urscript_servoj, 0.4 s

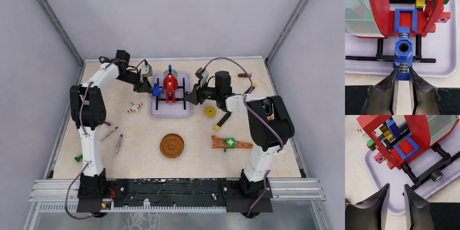R joints 14 108 58 22 -47 -1, 412 -72 100, 40 86 -32, 80 -50 -34, 24. L joints -8 132 113 -55 55 72, 470 116 90, 3 -83 -55, -100 -3 -1, 16. Camera -114 -18 855, 49 2 -87, 0 -100 -2
servoj([0.2439, 1.8829, 1.0104, 0.3872, -0.8220, -0.0152]) # right
rq_move(185) # right
servoj([-0.1453, 2.3115, 1.9729, -0.9571, 0.9515, 1.2592]) # left
rq_move(208) # left

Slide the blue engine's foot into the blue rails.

rq_move(188) # right
servoj([-0.1540, 2.3236, 1.9909, -0.9664, 1.0055, 1.2576]) # left
rq_move(255) # left
